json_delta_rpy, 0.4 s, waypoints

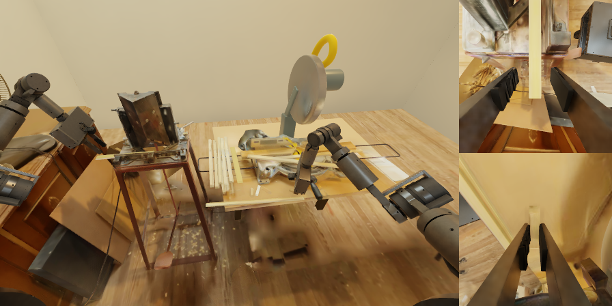R 631 -309 12, 0 0 -100, 95 -32 0, 10. L 713 559 190, 6 -42 -91, -99 -15 0, 42. Base. Camera 60 -3 747, 75 0 -66, 1 -100 0

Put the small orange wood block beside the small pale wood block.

{"right": {"position": {"x": -0.5, "y": -0.2, "z": 5.3}, "rotation": {"roll": -0.1, "pitch": 0.1, "yaw": 0.0}, "grip": 0.08}, "left": {"position": {"x": 0.0, "y": -0.1, "z": 0.1}, "rotation": {"roll": 0.0, "pitch": 0.0, "yaw": -0.1}}}
